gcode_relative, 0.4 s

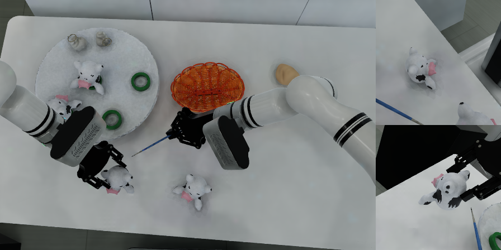R 358 31 154, -3 74 -68, 74 47 48, 3. L 272 157 151, -29 -43 -86, -82 57 -1, 47. Camera 148 -3 925, 29 0 -96, 1 -100 0

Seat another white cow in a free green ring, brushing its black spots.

T1 G91 G1 X-0.7 Y0.6 Z-0.4 A0.0 B0.0 C0.0 S0.0
T2 G91 G1 X6.3 Y4.1 Z13.4 A-1.2 B-2.1 C-15.2 S2.0
